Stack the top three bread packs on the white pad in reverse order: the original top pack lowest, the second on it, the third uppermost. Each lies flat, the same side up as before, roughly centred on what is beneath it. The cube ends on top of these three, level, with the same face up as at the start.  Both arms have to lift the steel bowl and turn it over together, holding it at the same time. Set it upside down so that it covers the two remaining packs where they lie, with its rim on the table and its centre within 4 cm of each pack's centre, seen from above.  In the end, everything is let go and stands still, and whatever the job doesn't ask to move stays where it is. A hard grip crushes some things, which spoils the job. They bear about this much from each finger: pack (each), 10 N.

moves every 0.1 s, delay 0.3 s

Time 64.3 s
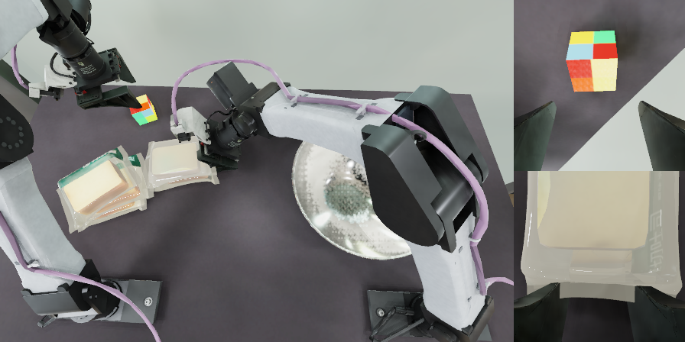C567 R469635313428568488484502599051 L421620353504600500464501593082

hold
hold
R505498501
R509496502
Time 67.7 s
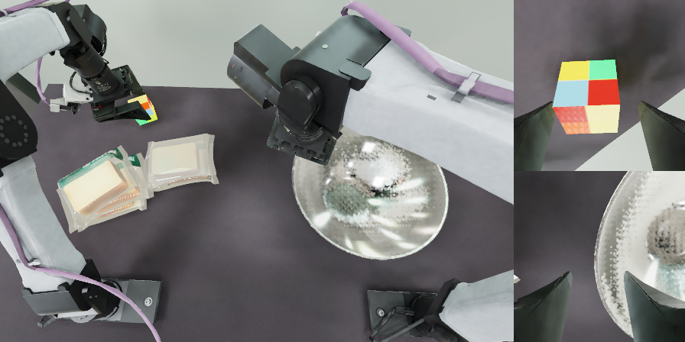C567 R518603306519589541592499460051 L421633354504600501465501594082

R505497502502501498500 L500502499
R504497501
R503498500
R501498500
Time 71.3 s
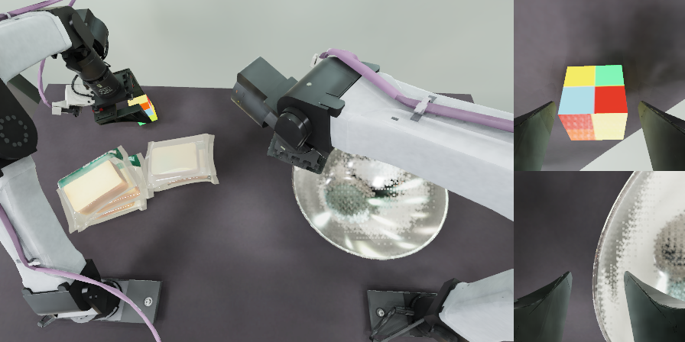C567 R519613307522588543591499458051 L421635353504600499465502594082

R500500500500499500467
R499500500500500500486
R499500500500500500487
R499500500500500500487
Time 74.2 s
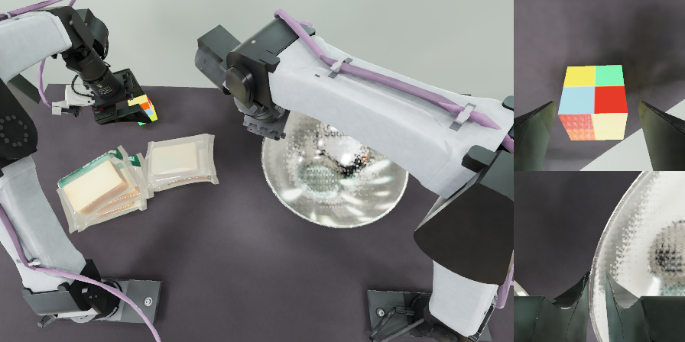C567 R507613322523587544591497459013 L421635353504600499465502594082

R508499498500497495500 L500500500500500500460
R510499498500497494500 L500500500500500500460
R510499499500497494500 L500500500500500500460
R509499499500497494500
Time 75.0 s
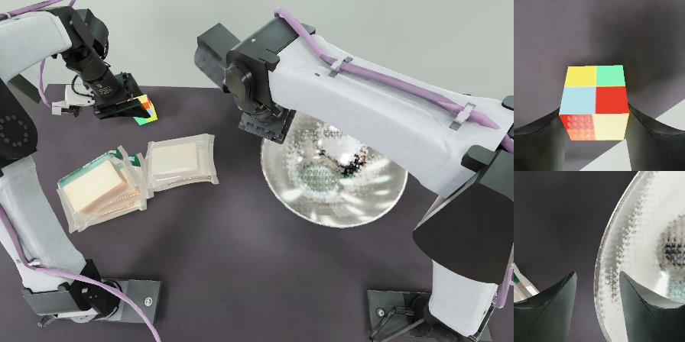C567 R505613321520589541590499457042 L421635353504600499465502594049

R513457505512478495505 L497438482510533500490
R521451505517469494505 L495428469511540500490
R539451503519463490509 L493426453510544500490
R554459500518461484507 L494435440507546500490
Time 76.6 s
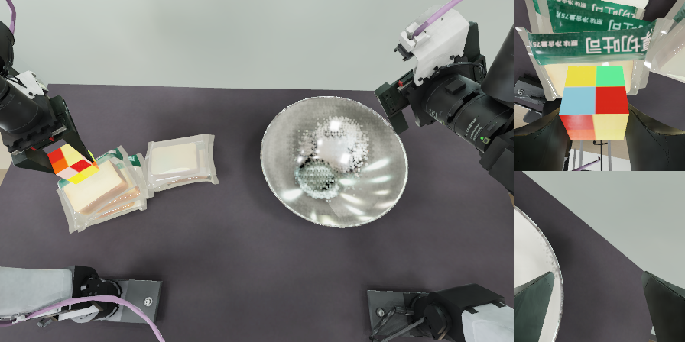C567 R566587328482539590575446538086 L415603299503600493584501554049

R501517475527459475500 L496510497503506503490
R495522472527459476500 L497509498503504503490
R485532470525460477500 L497504498503502502490
R478536468525462479500 L497502498502502502490
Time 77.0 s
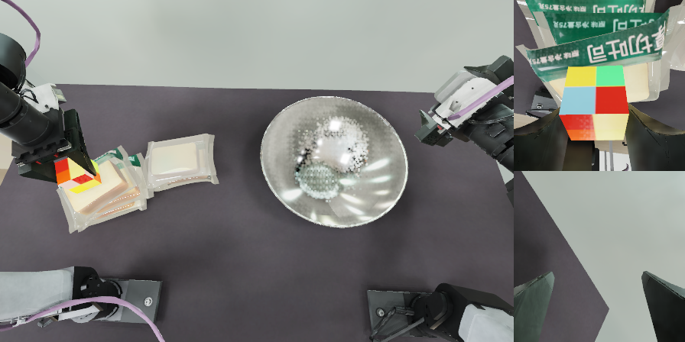C567 R581589325465521591546419536086 L415608296502600493592501539049

R470535470522465482500 L497500498502502502490
R467533473519470485500 L497499498502502502490
R469523478517476488500 L497499498501502502490
R474517481514481492500 L497499498
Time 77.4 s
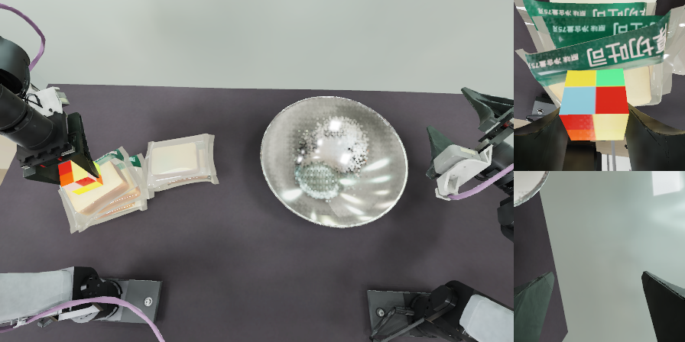C567 R584599320443510582514403521086 L415610296502600495592500538049

R481509485509487496500 L498499498
R486505487505490499500 L498499498
R489501489502493501500 L498499498
R490501491501494501500 L498499498
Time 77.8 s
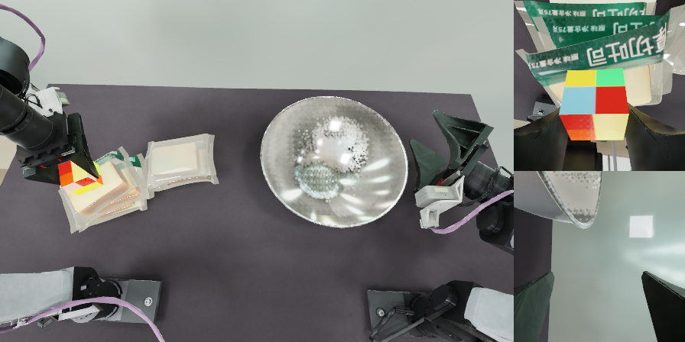C567 R578607316429506570497400507086 L414610296502600495593500538049

R492501491500495502500 L498499498
R492501491500495502500 L498499498
R493501493499496502500 L498499498
R496500496499497502500 L498499498
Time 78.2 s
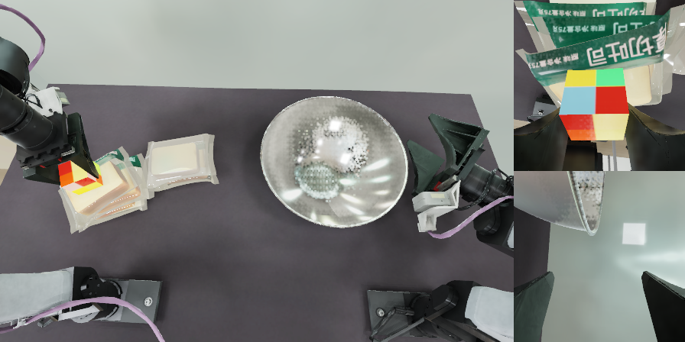C567 R577608315427506568495400503086 L414610296502600495593500538049

R498500498 L498499499
L498499498
L498499498
L498499499
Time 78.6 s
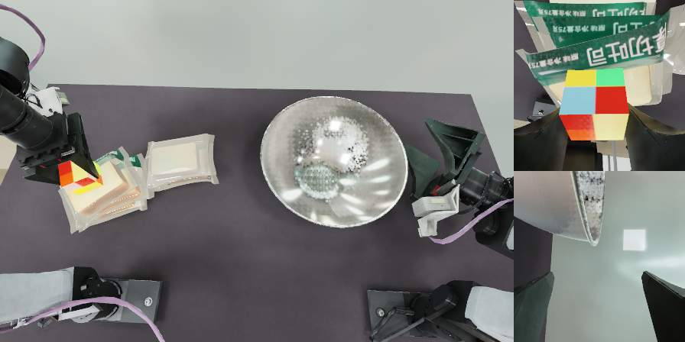C567 R575608313424505565497400504086 L414610296502600495593500538049

L498499499
L498499499
L498499499
hold
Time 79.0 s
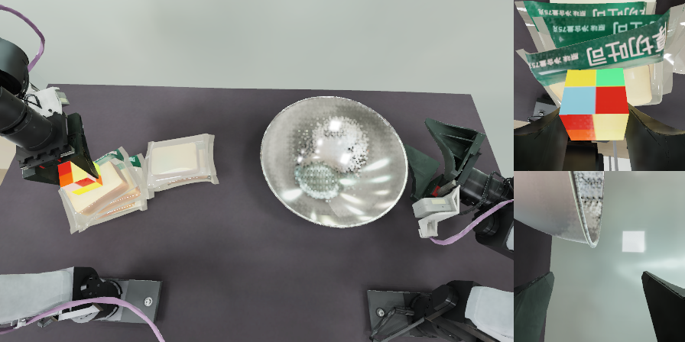C567 R575608313424504565497400503086 L414610296502600496593500537049

hold
hold
L499500500500500501529
L499500500500500501529
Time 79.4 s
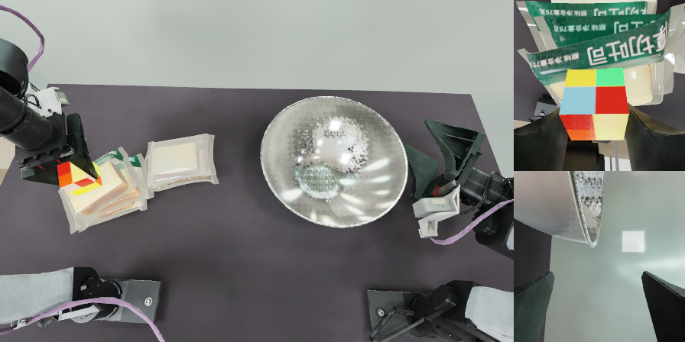C567 R575608313424504565497400503086 L414610296501600496593500537049

L499500500500500500524
L502498503
L504498503502499498500
L504498503502499498500
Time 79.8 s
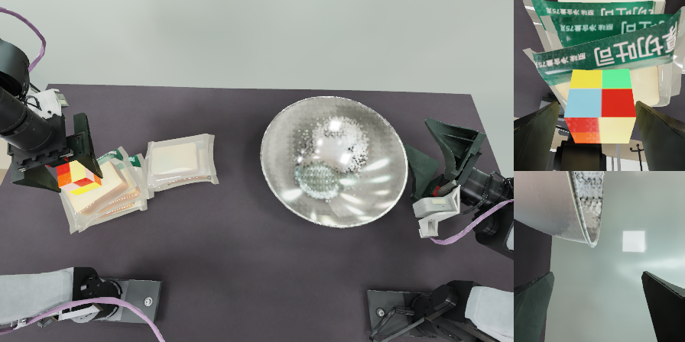C567 R575608313424504565497400503086 L413610295498600495593504537076

L504498503
L503486503
L503474502
L506463506
L509461510504500500500
L523474517503500501476
L536488522502501502476
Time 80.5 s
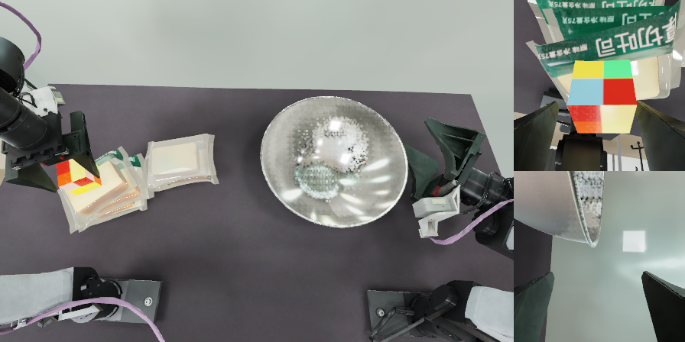C567 R575608313424504565498400504086 L413606295499600494593504536076

L544501524500500503465
L544507523498498504478
L535514520498496505473
L527518519499495505485
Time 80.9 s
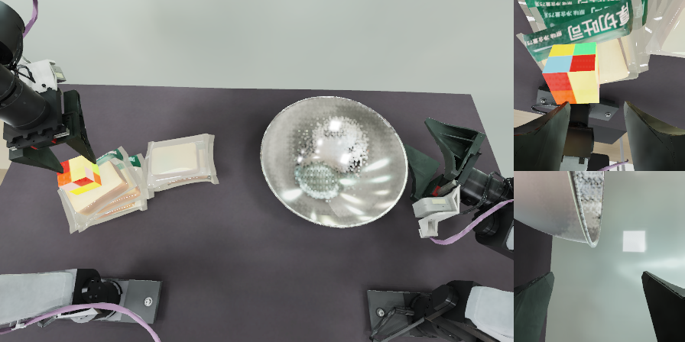C567 R575608313424504565498400504086 L422598300498600498595503532048

L515526515500495504485
L507534509499496504493
L501541501497496503486
L498544496495497503489
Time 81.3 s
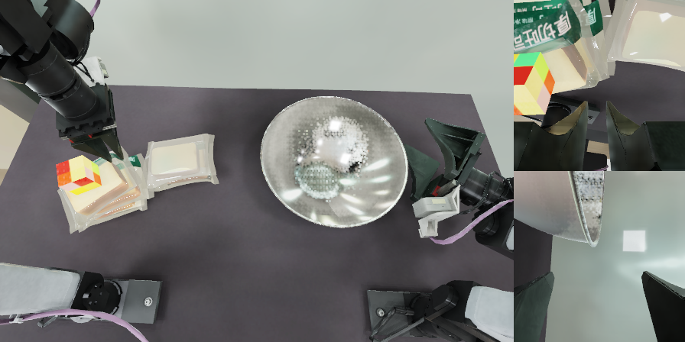C567 R575608313424504565497400504086 L434603305496600498595505531016

L498537495495498503500
L498530495495499503500
L498520496496499503500
L498513496496500503500
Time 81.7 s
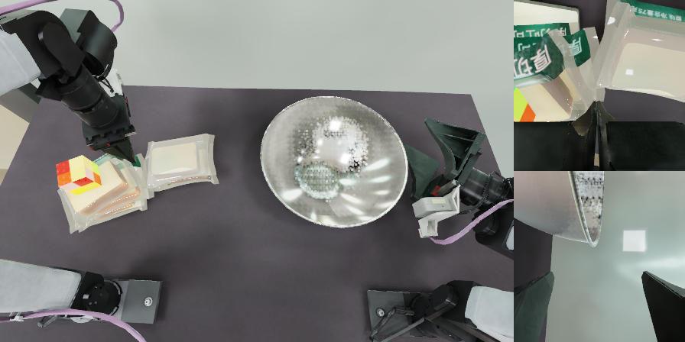C567 R575608313424504565497400504086 L436613308495600500594505534000

L498509497496500503500
L498508497497500502500
L498508497497500502500
L498508497497500502500
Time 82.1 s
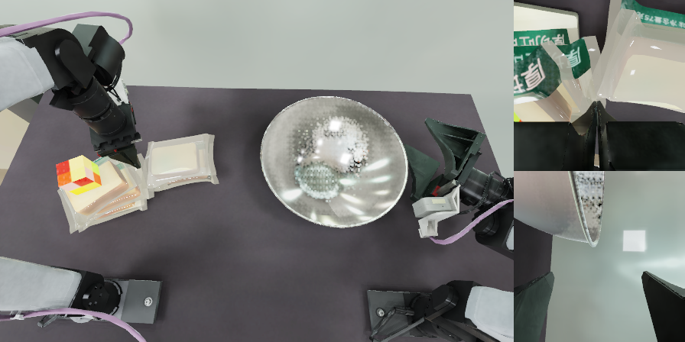C567 R575608313424504565497400504086 L436618307495600498594506534000

L498507498497500502500
L499504499
hold
hold
hold
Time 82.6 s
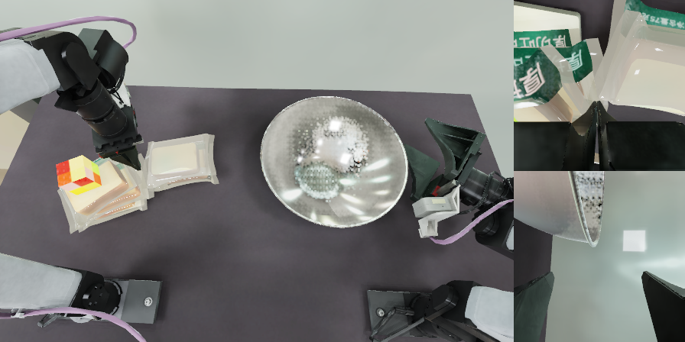C567 R575608313424504565497400504086 L435619307493600496594508534000

hold
L500509500
L500518500
L497520497
L494517495
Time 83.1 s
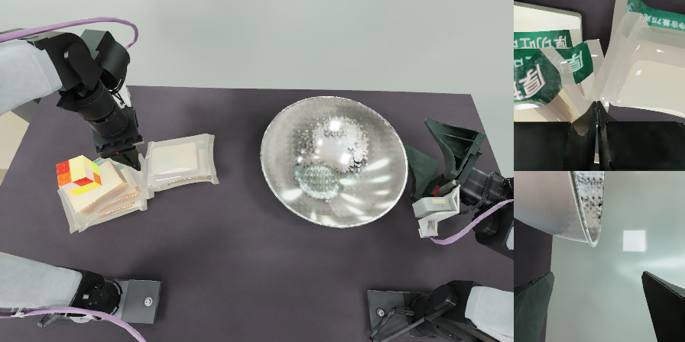C567 R575608313424504565497400504086 L435620307493600496594508534000

L490508496
L488503497
L485501497
L484499497
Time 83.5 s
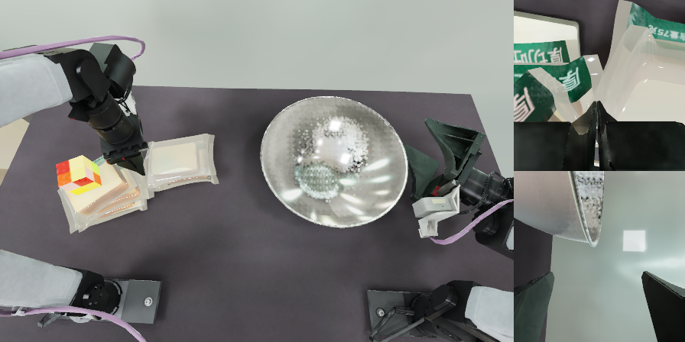C567 R575608313424504565497400504086 L435626306493600496594508534000

L487498497
L492496499
L495495501
L495495502
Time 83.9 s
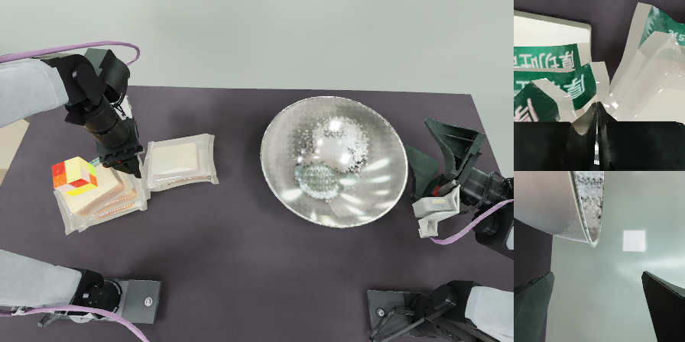C567 R575608313424504565497400504086 L432627305493600494594509534000

L495495501
L496495501
L497495501
L498496502
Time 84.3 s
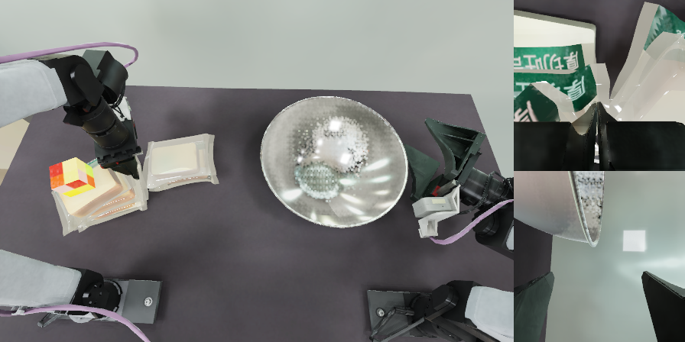C567 R575608313424504565497400504086 L431627305493599493594509534000

L499497501
hold
hold
hold
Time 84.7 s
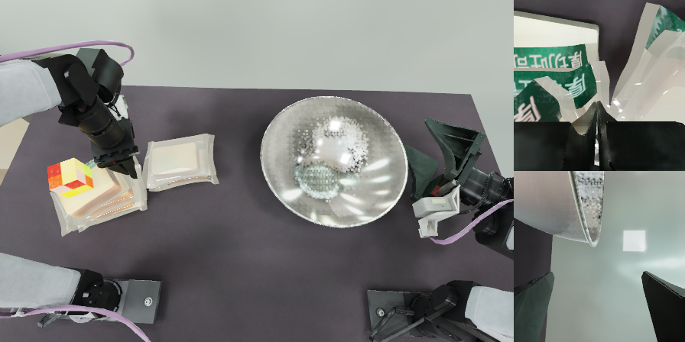C567 R575608313424504565497400504086 L430626305493600495594508533000

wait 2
L505501506501503497500
L509502512502507495500
L512509515502510493500
L513517515501511492500
L514523514500512491500
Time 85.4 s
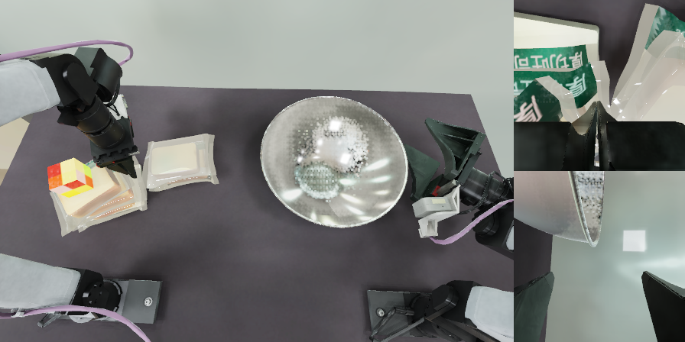C567 R575608313424504565497400504086 L430626305493600496594508532000

L514526510498511492500
L516520504496509493500
L517516499495506495500
L517511499496504496500
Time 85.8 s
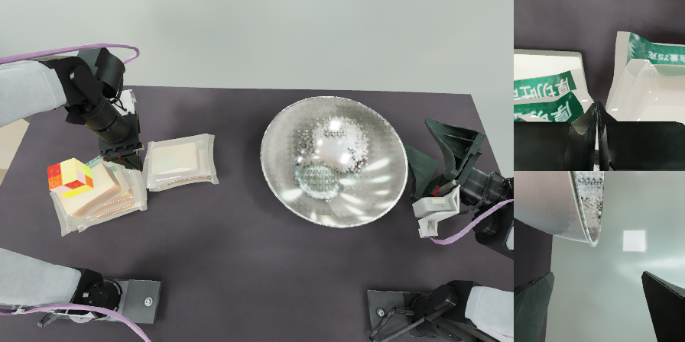C567 R575608313424504565497400504086 L432630311498600503597501523000

L517509501497503496500
L517508501497502497500
L516508502497501497500
L514507502497500497500
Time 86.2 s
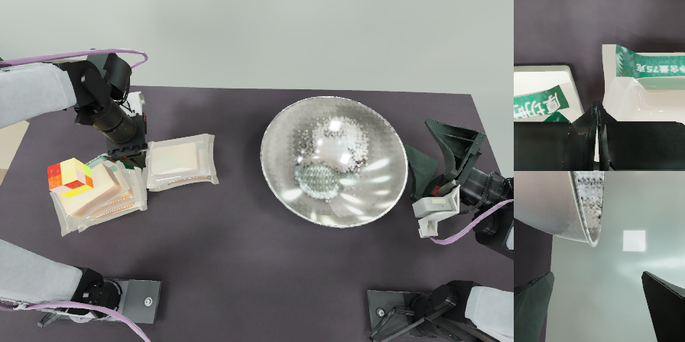C567 R575608313424504565497400504086 L434632312501600502598499519000

L512506503498500497500
L511505504498500497500
L511505503498500497500
L510505504498500497500
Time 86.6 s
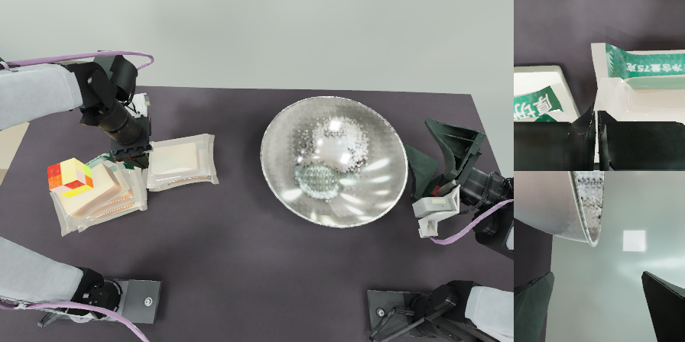C567 R575608313424504565497400504086 L436633312501600501599499517000

L510505504498500497500
L509503504
L507500504
L504499503
L501499502
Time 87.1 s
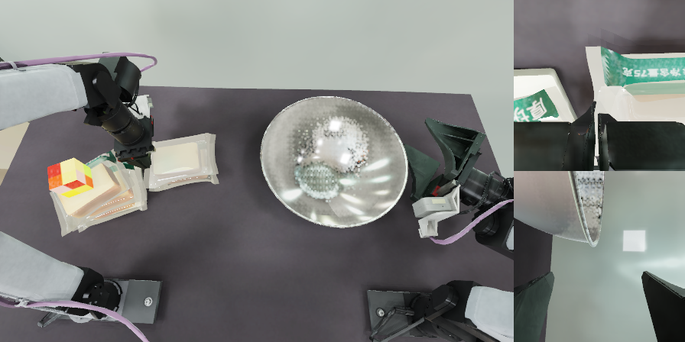C567 R575608313424504565497400504086 L437635312502600499599498517000

hold
hold
hold
hold
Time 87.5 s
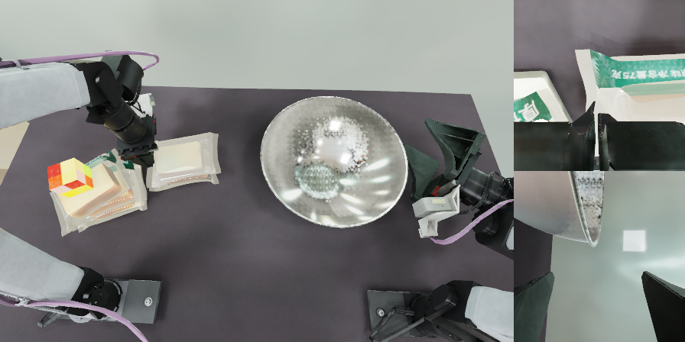C567 R575608313424504565497400504086 L439634312504600499598496517000

L500501501501500496500
L501502503503500492500
L502503502503501489500
L500503497502501489500
L499503492499501492500
L500502490499502495500
L500502491499502497500
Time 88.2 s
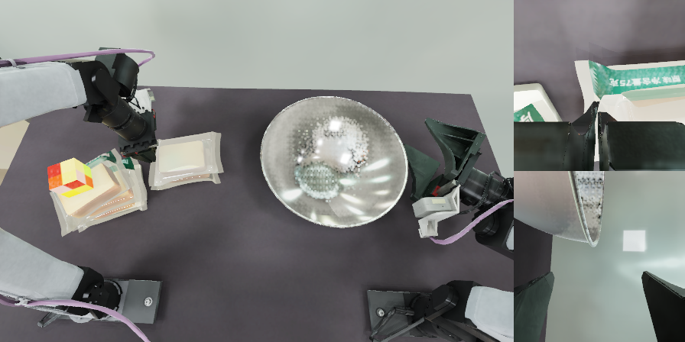C567 R575608313424504565497400504086 L440634316511599504598489518000

L499502490
L498502490
L497502490
L497500494
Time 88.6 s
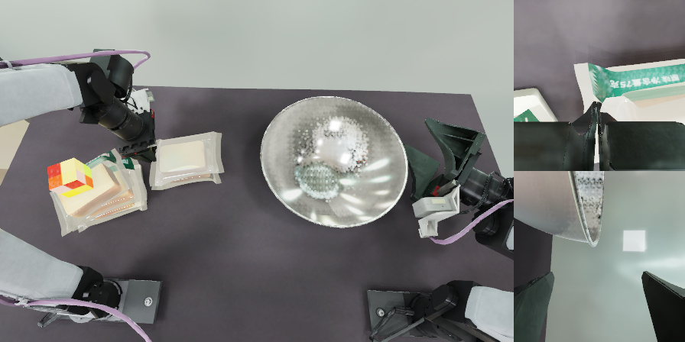C567 R575608313424504565497400504086 L440635316516599504597484517000

L498497498
L498496500
L499497500
hold
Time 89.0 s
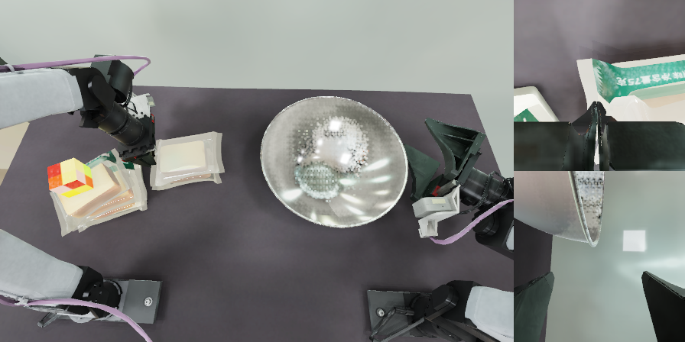C567 R575608313424504565497400504086 L440636314517599502597483517000

hold
hold
hold
L494498499
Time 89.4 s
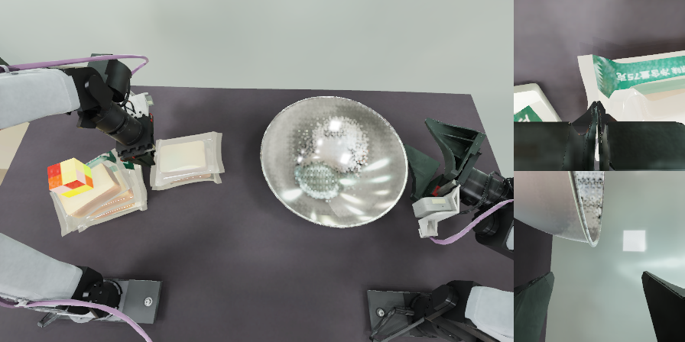C567 R575608313424504565497400504086 L440635314517598503597483516000

L489496497
L489485497
L491476496
L497464499
L500455508503501500500
L511451515504501502500
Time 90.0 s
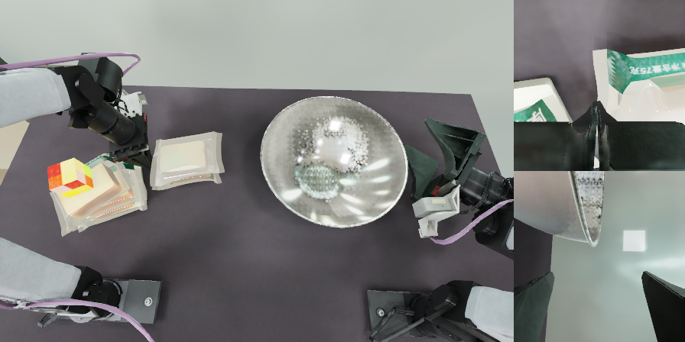C567 R575608313424504565497400504086 L437633312517599502597483517000

L521452516503500504500
L545468518501500510500
L565483520499499516500
L578497522496497520500
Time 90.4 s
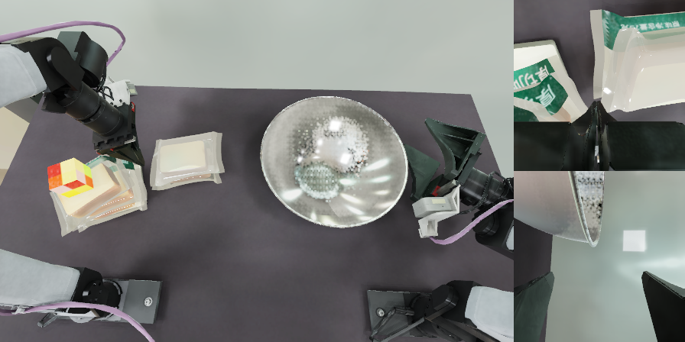C567 R575608313424504565497400504086 L437620311516599500597484517000

L579507521493494524500
L567511521495492523500
L559512523499492521500
L543519519501493517500
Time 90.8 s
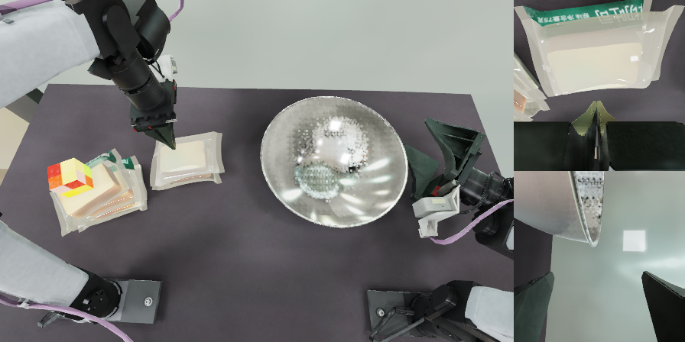C567 R575608313424504565497400504086 L460612315504600497600496509000

L533527518503494514500
L516539510502495510500
L506547507501496508500
L499550502500498506500
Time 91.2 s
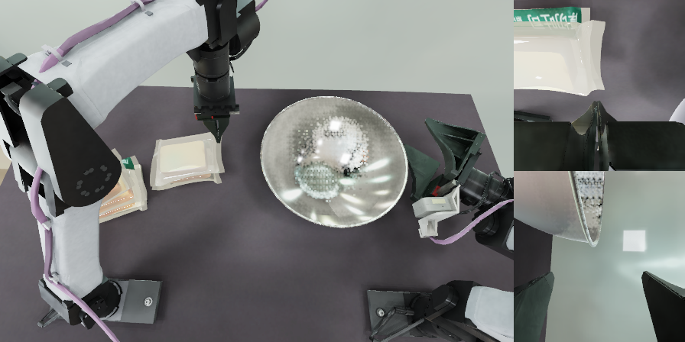C567 R575608313424504565497400504086 L480614320487599492598514511000

L495553497498499507500
L491544494497499507500
L488532493497499507500
L487522494498499506500
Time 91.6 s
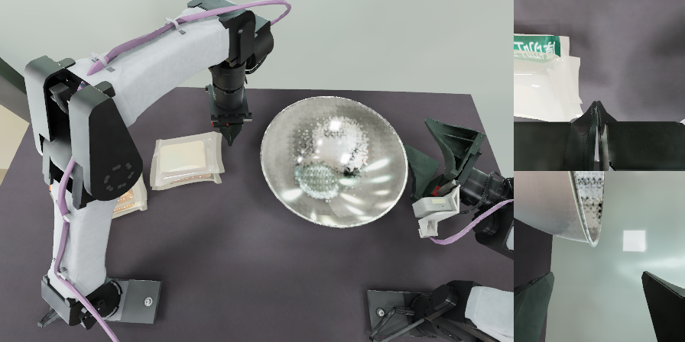C567 R575608313424504565497400504086 L484625323485599494598516514000

L485515496499499505500
L484508497500499504500
L483502499501500504500
L485497500503500503500
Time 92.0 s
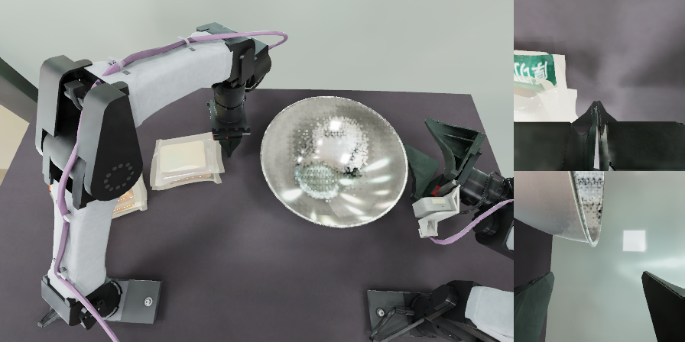C567 R575608313424504565497400504086 L481634320482598491597519514000

L486495502504501502500
L489495502503501502500
L492496503502501502500
L495497503502501503500
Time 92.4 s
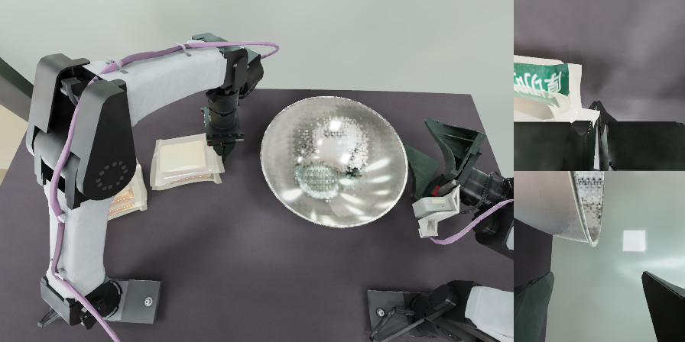C567 R575608313424504565497400504086 L477637319481598489597521515000

L496498503502501503500
L496498503502500503500
L496498503502500503500
L497498503502500502500
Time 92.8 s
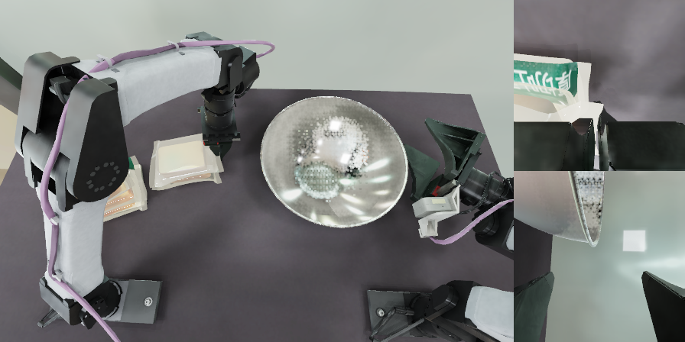C567 R575608313424504565497400504086 L476636319481598490597520514000

L498498503
L499498502
L500498501
L501498501
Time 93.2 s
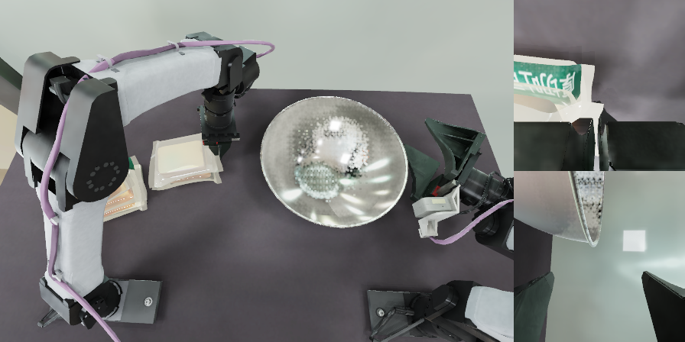C567 R575608313424504565497400504086 L475636319479597491597522514000

L501498501
hold
hold
hold
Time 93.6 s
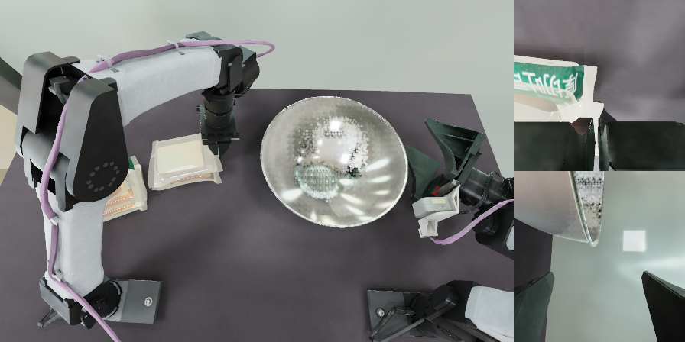C567 R575608313424504565497400504086 L475636319479597492596522514000

hold
L499499500
L498500499
L496500498
L494501497
L494504496
L495505496
L496505496
L496505496
